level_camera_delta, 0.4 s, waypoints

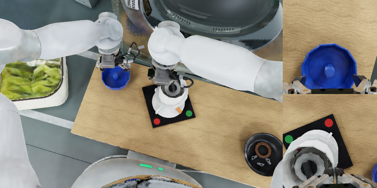R 67 944 352, 1 100 0, -99 1 10, 3. L -106 1056 454, 0 100 0, -100 0 2, 82. Camera 1264, 0 95 32, 100 0 0

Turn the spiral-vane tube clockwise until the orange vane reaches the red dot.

R504500514500535500497 L500500500500500500501
